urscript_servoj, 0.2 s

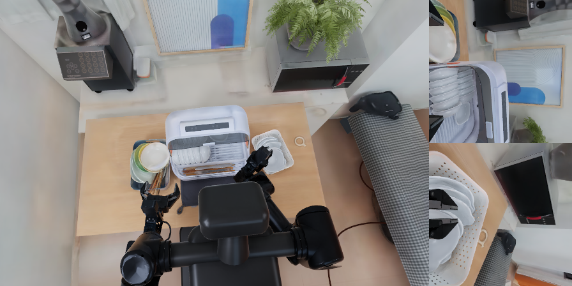R joints 13 -9 27 -103 -29 2 -78, 381 -235 119, 57 -67 -47, -77 -64 -3, 13. L joints 71 12 7 -151 10 4 -2, 257 229 279, 95 -16 -26, -16 -99 -1, 107. Camera 44 30 1294, 32 -2 -95, -9 -100 -2
servoj([0.2233, -0.1485, 0.4691, -1.8047, -0.5020, 0.0288, -1.3625]) # right
rq_move(224) # right
servoj([1.2351, 0.2122, 0.1298, -2.6268, 0.1747, 0.0712, -0.0426]) # left
rq_move(0) # left

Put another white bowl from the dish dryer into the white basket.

servoj([0.2461, -0.1806, 0.4999, -1.9252, -0.4984, 0.1229, -1.4035]) # right
rq_move(221) # right
